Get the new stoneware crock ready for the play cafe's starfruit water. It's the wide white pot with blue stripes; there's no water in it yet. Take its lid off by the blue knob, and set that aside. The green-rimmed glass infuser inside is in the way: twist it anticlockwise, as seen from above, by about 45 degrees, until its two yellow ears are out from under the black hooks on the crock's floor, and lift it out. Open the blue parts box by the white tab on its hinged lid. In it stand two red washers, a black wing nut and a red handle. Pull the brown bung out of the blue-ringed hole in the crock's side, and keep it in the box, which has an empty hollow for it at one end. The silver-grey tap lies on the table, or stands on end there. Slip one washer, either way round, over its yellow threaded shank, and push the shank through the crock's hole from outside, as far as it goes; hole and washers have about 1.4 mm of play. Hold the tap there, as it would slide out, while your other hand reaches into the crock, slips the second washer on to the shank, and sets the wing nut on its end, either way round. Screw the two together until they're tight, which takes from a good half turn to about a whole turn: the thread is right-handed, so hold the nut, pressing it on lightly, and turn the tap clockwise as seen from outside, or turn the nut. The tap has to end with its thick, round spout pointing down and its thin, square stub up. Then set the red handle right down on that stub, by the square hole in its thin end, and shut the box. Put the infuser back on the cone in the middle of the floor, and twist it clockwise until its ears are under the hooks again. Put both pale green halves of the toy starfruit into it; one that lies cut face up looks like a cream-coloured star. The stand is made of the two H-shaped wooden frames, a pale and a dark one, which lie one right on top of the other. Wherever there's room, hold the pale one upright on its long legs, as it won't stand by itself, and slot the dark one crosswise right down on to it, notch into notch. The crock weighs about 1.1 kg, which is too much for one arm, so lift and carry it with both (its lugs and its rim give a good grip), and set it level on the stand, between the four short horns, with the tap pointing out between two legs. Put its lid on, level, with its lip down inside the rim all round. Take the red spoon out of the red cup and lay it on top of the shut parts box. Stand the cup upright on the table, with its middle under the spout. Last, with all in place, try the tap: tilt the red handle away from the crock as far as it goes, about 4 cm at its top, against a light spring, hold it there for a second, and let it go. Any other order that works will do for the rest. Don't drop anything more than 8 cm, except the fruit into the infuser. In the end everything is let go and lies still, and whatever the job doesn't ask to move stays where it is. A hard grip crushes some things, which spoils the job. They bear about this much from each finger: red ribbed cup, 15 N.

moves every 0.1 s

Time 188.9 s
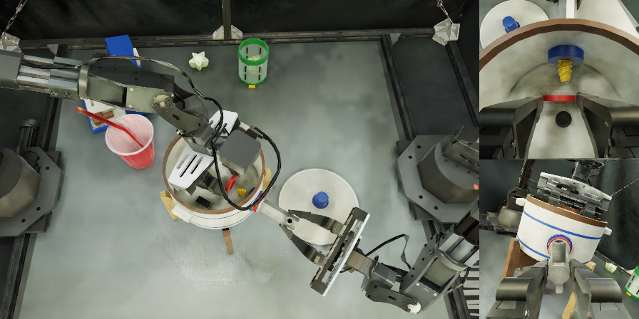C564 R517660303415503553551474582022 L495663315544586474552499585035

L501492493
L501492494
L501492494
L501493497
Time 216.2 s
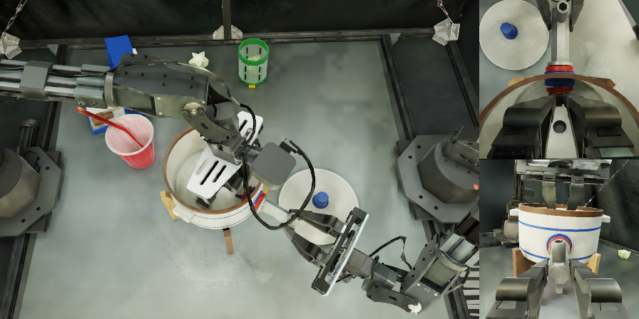C564 R516660302415502552552502585022 L499656311531593481554499584007

R499499500482500512490 L501501498
R499499500482500512490 L501501498
R499499499481500513490 L501501498
R499499499481500513490
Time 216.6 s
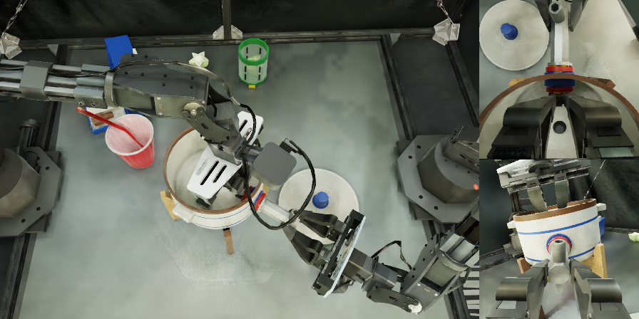C564 R516660301414502551549529582022 L500656311532593481554499584007

R499499499481500513490
R499499499481500512490
R499499499481500512490
R499499500480500513490 L500501499
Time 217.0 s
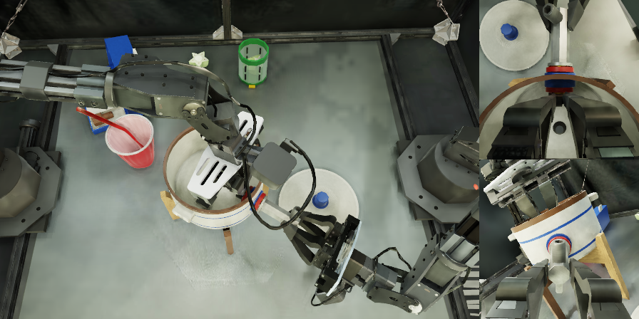C564 R515660300413501550543553573022 L500656311532593481554499584007

R499499499480500513490 L500501498
R499499499480500513490 L500501498
R499499500480500513490 L500501498
R499498500480501513490
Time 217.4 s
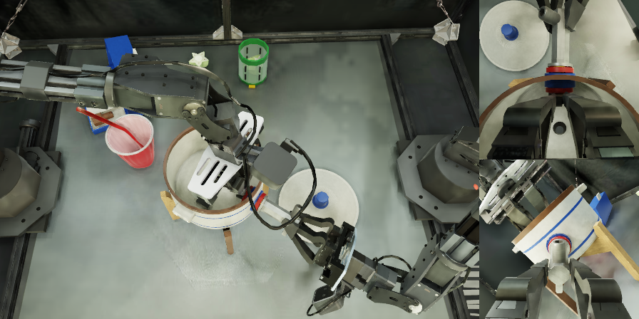C564 R514660299413499549533574559022 L500656311532593481553499584007

R499498500480501513490 L500501498
R499499500480500513490 L500501498
R499498499480500513490 L500502499
R499499500480500513490
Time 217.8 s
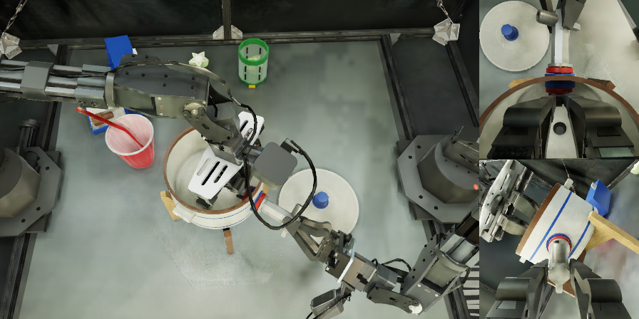C564 R514659298413498549520589540022 L500656311532593481553499584007

R499498500479500513490
R499498500479500513490
R499498500479500513490
R499498500479500513490
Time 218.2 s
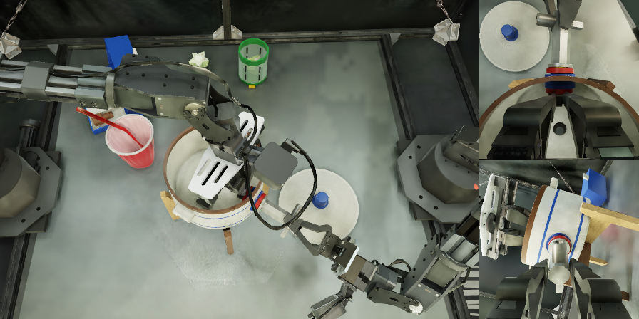C564 R513657297413497549506598518022 L500656311532593481553499584007

R499499500479501513490
R499498501479501513490
R500498501479501513490 L499501499501501500494
R499499501479500513490
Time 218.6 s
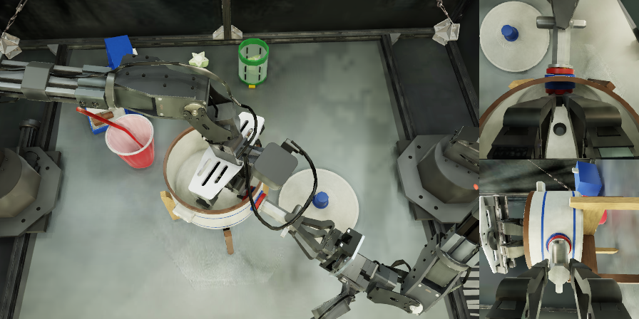C564 R513656297413495549492600495022 L500656311532593481554498584007

R499498501479500513490 L499501499502501499494
R500499501479500513490
R500499501479500513490
R500499501479500512490
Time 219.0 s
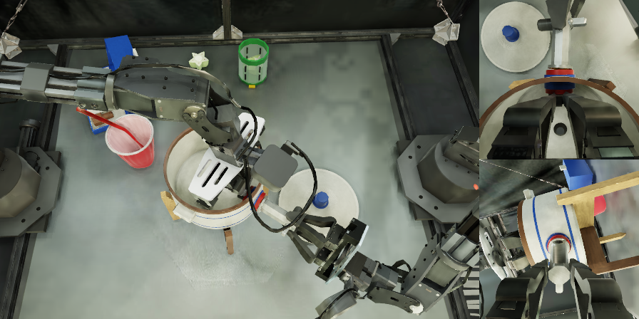C564 R513654297413495550478593471022 L500656310532593482554497584007

R500499501480500512490 L498500499501500499494
R500500501479500512490
R500500501479500513490 L498501499502500499494
R500500501479500513490 L498501499
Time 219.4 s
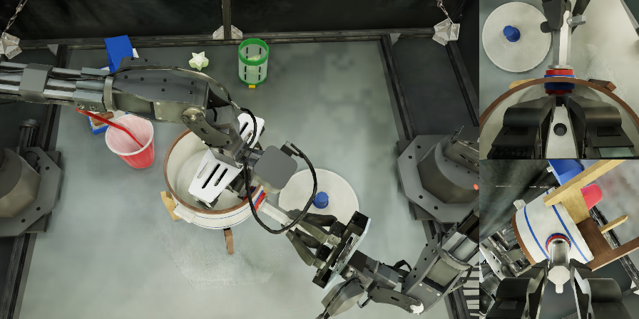C564 R513653297414494551465580451022 L501656310533593484553496584007

R500500501480500513490 L498501499502501499494
R500500502480500512490
R500500501480500512490 L498501499502501499494
R500500501479500513490 L498501499
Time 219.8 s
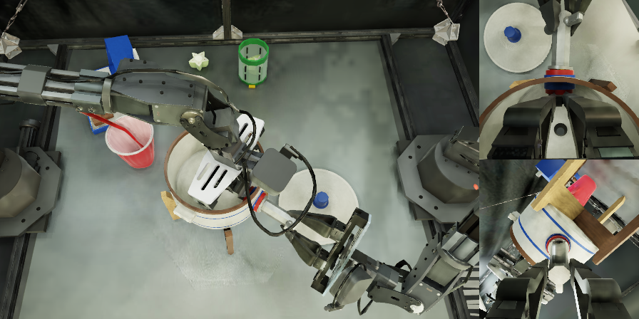C564 R514652298415493552455560434022 L501656310534593485554494584007

R500500501479500513490 L498500500502500499494
R500500502480500513490 L498500500
R500500501480499512490 L498501500502500498494
R500500502480500513490 L498501499
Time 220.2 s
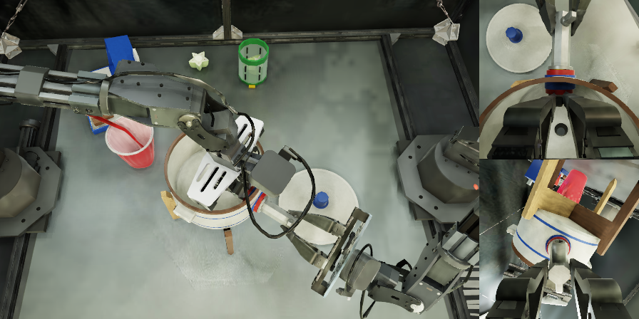C564 R515651299415493553449536422022 L501656310535593487554492584007

R500500501480500513490 L498501499
R500499501480499513490
R500499501480499513490 L498501500502500499494
R499499501480500512490 L498501500
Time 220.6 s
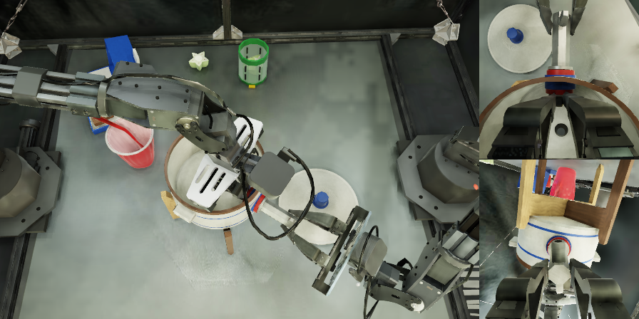C564 R515651300416494554446511417022 L501656310536593487554491584006

R499499501481500512490
R500499500484500510490 L498501500
R500499500488500507490 L498501500502500499494
R499499500492500505490 L498501500
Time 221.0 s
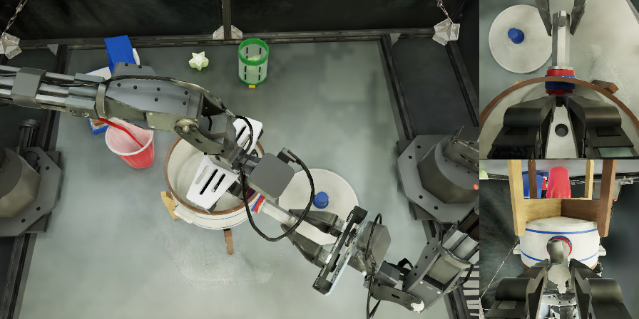C564 R516650301417494555446494416022 L501656310536592488553490584006

R499499500494500503490 L498501500
R499499500495500502490 L497501500
R499499500496500502490 L498501500
R499499500496499502490 L498501499
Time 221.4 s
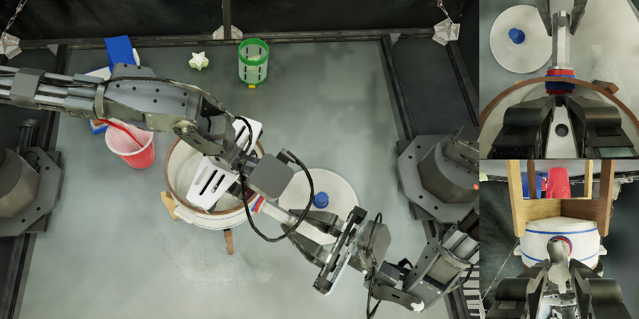C564 R516650301417494555446493416022 L501656310537592489553489584006

R499499500496500502490 L497501500
R499499500496500502490 L497501500
R499499500496500502490 L497501500
R499499500496500502490 L497501500
R499499500496500502490 L498501500
R499499500496500502490 L498501500
R499499500496500502490 L498501500
R499499500496500502490 L498501500
R499499500496500502490 L498501500501501500514
R499499500496500502490 L498501500501501500514
R499499500496500502490 L497501501501500500510
L495502500
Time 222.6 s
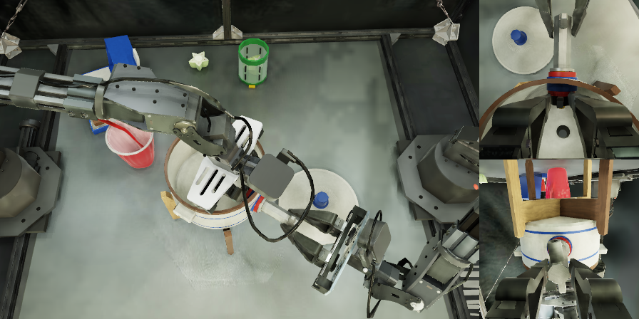C564 R516650301417494555446490417022 L501656310538592490553488584019

L496502500
L496501499
L497501500
L497497502
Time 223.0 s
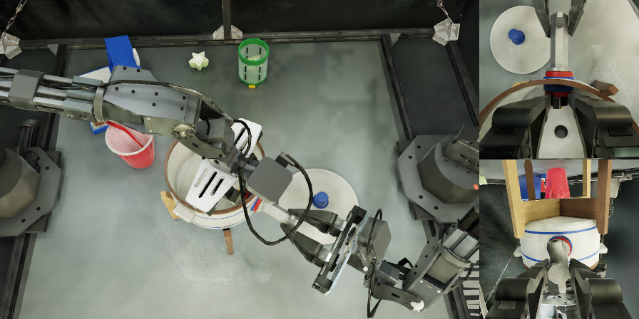C564 R516650301417495555446489417022 L501656310537592490554488583019

L496494502
L495485503
L495476506
L495464508
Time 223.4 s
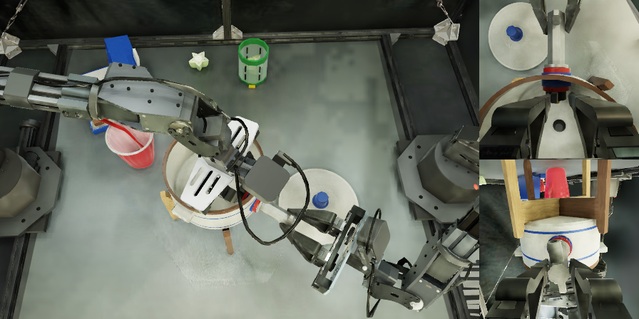C564 R515650301417494555446489417022 L498653310535593490554489583019

L496455509
L494457510
L494462511
L485472517499502500500
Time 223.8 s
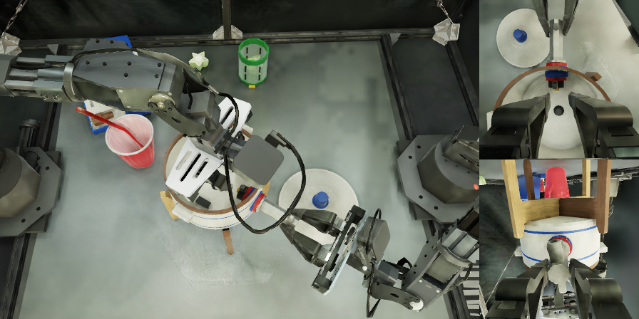C564 R515650301417494555446489417022 L495641310535593489555489583019

L477480522499504502500
L470488530499504503520
L465495531499503504520
L465498530499503503511
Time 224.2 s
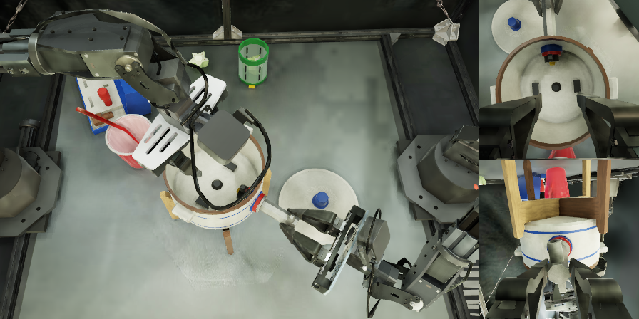C564 R515650301417494555446488417022 L484637316532594485561492579038

L464499530499503503500
L464501529499503504500
L463501529498503504500
L476502522499501503500
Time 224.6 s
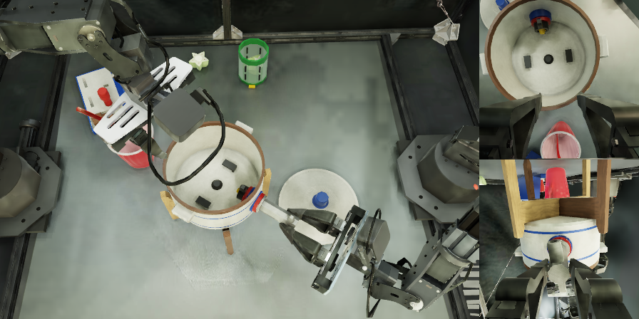C564 R515650301417495555446488417022 L471636323528594481566495575039

L477502522498501502500
L472503524497502503500
L467502531497502503500
L478503524498500503500
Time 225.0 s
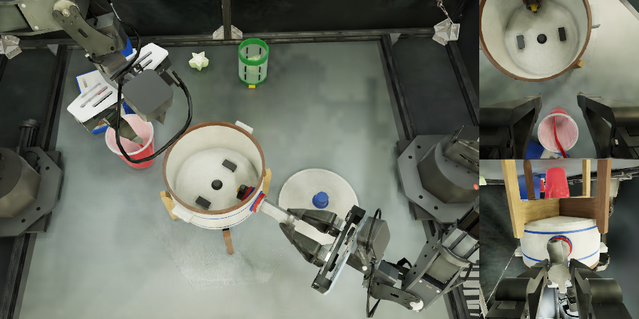C564 R515650301417495555446488417022 L462636329526594478569498573039

L478503523497500502500
L474503525495501502500
L469503532495500502500
L479504525496499502500
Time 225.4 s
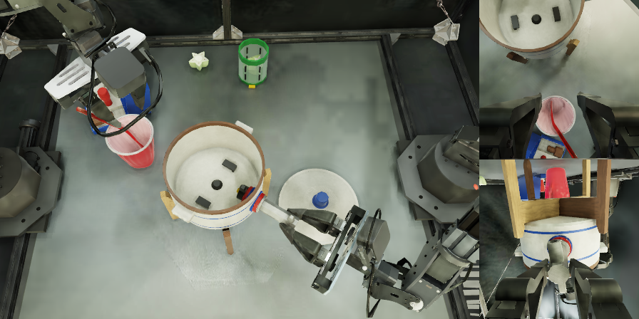C564 R515650301417495555446488417022 L453635336525593473570501571039

L479504523495498501500
L475504525494499501500
L469503532493497500500
L479504523495497501500
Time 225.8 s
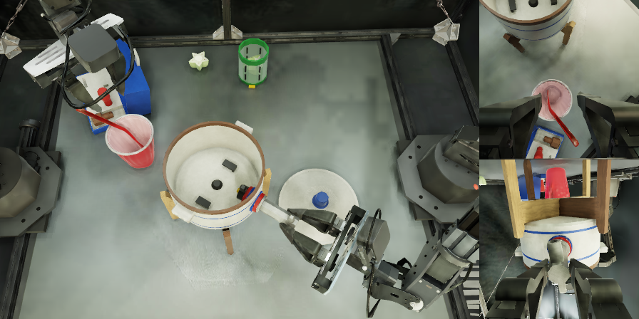C564 R515650301417495555446488417022 L444635343527591469570504571039

L479504522495496500500
L475504523494496498500
L469504530493493497500
L469509533492491497500
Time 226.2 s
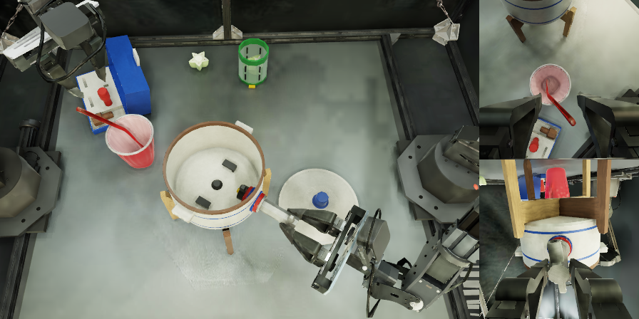C564 R515650301417495555446488417022 L435636350533588466567504574039

L472514532492491496500
L477514528493491496500
L483521526494491496500
L487529526494491495500
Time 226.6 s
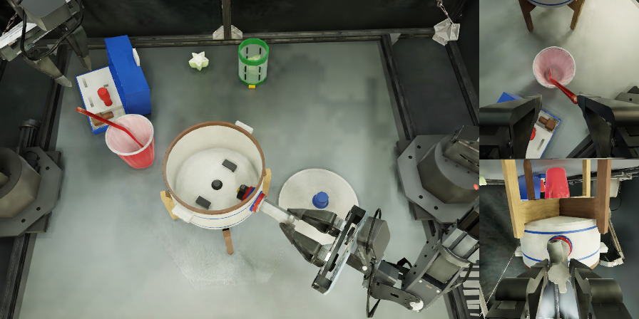C564 R515650301417495555446488417022 L428641358542584465560504580039

L490531526494491495500
L492534526494490496500
L494537525495490496500
L495539525496491496500
